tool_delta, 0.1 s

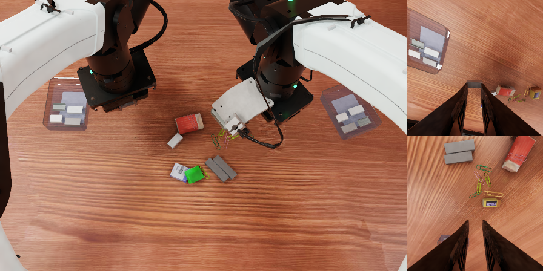R 108 631 308, 0 100 5, -59 -4 81, 25. L -119 638 322, 1 100 4, 92 -2 39, 25. Camera 701, 1 92 38, 100 -1 0

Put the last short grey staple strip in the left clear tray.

R540526493497502493499 L523478487498504515494
